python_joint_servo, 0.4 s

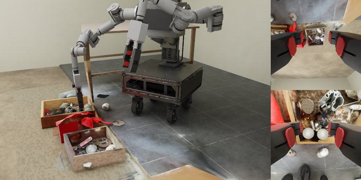R joints 135 -45 17 66 70 -64 -117, 441 -557 113, -4 4 -100, -67 -74 0, 106. L joints -166 -115 143 -57 -44 104 151, 596 29 545, 20 -14 -97, 63 78 2, 106. Torso joints 130. Base. Camera 1877 843 949, -81 -48 -34, -51 86 0
right.servo_j([2.360, -0.789, 0.288, 1.156, 1.227, -1.120, -2.044])
right.gripper.move(0.106)
left.servo_j([-2.889, -2.013, 2.492, -0.986, -0.770, 1.811, 2.631])
left.gripper.move(0.106)
torso.move(0.130)
base.move(0.000, 0.000, 0.000)

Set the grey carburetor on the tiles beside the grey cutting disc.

right.servo_j([2.355, -0.761, 0.277, 1.161, 1.235, -1.100, -2.063])
base.move(0.000, 0.000, -0.001)
